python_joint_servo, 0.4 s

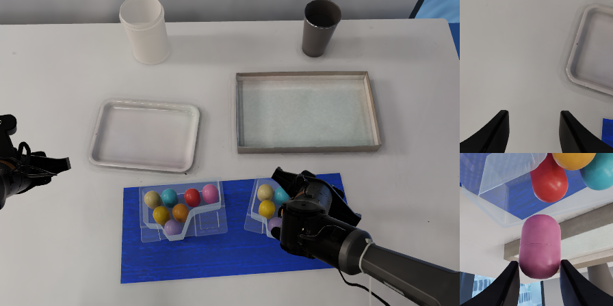R joints 55 91 -50 -47 57 -66, 279 -161 124, 56 -31 -77, 54 84 5, 31. L joints 12 69 -48 0 42 0, 294 361 187, 51 15 -85, 22 -98 -4, 39. Camera 9 1 855, 42 1 -91, 0 -100 -1
right.servo_j([0.956, 1.582, -0.867, -0.825, 1.000, -1.158])
right.gripper.move(0.031)
left.servo_j([0.210, 1.200, -0.845, 0.004, 0.737, -0.003])
left.gripper.move(0.039)

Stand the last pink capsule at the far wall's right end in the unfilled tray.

right.servo_j([1.092, 1.545, -0.669, -1.071, 1.031, -1.058])
right.gripper.move(0.026)
